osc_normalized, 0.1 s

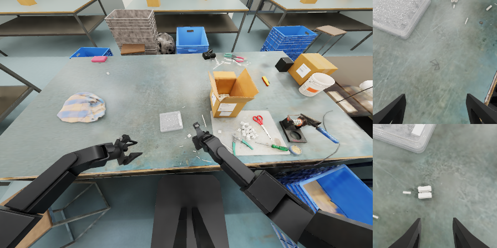R 464 -36 49, 53 33 -78, 52 -85 0, 34. L 380 274 111, 40 -58 -71, -82 -57 1, 66. Base. Camera 218 23 637, 50 0 -86, -1 -100 0

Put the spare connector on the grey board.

[0.003, 0.028, -0.013, 0.005, 0.001, 0.015, 0.27, 0.000, 0.000, 0.000, 0.000, 0.000, 0.000, -0.35, 0.000, 0.000, 0.000]
